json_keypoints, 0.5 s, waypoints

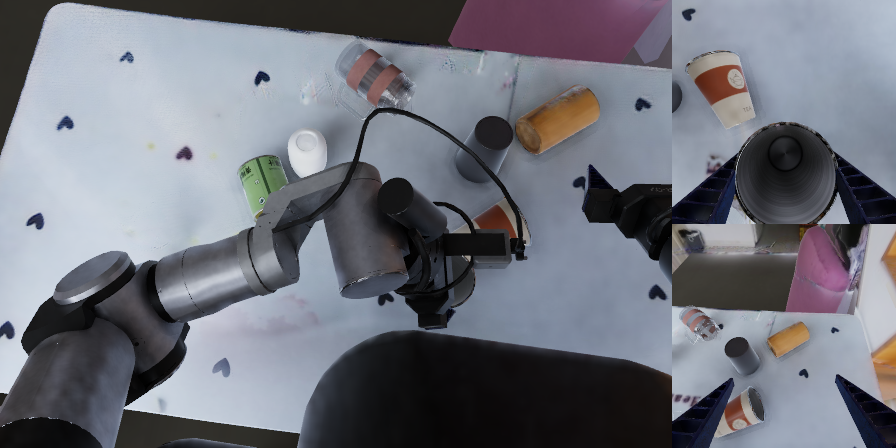R 439 -280 269, 82 11 -57, 13 -99 -1, 103. L 311 -92 130, 7 -51 -86, -99 -14 0, 80. Camera 118 38 911, 31 4 -95, 13 -99 0
{"right": {"points": [341.0, -293.7, 336.8, 431.0, -218.9, 269.7, 446.8, -341.3, 267.9]}, "left": {"points": [302.2, -30.9, 232.6, 261.1, -99.0, 129.7, 360.4, -84.7, 129.5]}}

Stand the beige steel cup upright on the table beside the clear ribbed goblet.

{"right": {"points": [341.2, -293.9, 337.0, 431.1, -219.2, 269.7, 446.9, -341.5, 268.0]}, "left": {"points": [341.4, -40.9, 204.6, 311.6, -104.8, 103.1, 370.7, -104.5, 102.8]}}
